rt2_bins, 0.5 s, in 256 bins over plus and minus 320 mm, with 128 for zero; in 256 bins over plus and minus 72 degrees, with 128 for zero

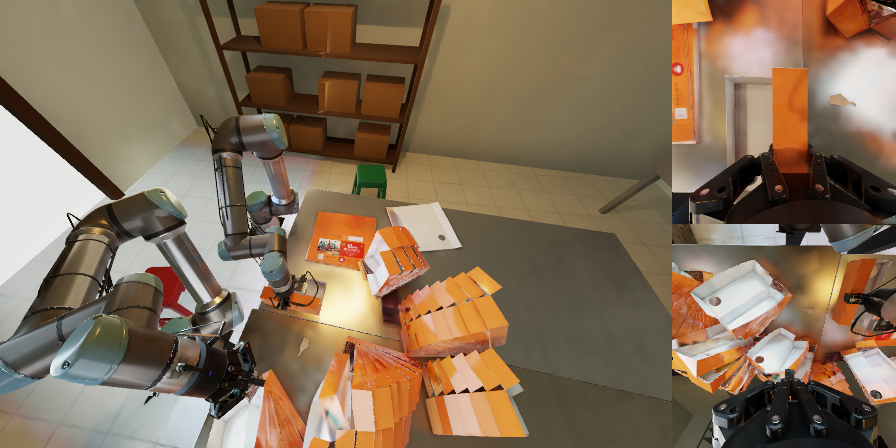R 374 -360 427, 50 1 -87, -1 100 1, 0. L 294 -82 103, 0 0 -100, 0 -100 0, 51. Camera 543 -343 1016, -13 59 -79, 98 21 0

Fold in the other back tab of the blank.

0 128 128 128 128 128 128 254 128 128 125 128 128 128 224
